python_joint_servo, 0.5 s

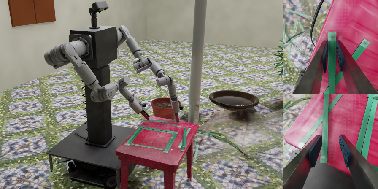R joints -66 111 15 -66 -16 71 60, 350 74 49, 60 23 -77, 36 -93 1, 32. L joints -132 -111 145 -29 -12 68 -71, 548 166 21, 18 7 -98, 36 -93 0, 14. Camera 937 -1679 898, -32 88 -34, 94 34 0
right.servo_j([-1.154, 1.933, 0.258, -1.159, -0.285, 1.231, 1.052])
right.gripper.move(0.032)
left.servo_j([-2.300, -1.941, 2.522, -0.510, -0.218, 1.188, -1.247])
left.gripper.move(0.014)

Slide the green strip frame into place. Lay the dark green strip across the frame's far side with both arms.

right.servo_j([-1.171, 1.957, 0.243, -1.124, -0.320, 1.211, 1.069])
left.gripper.move(0.000)
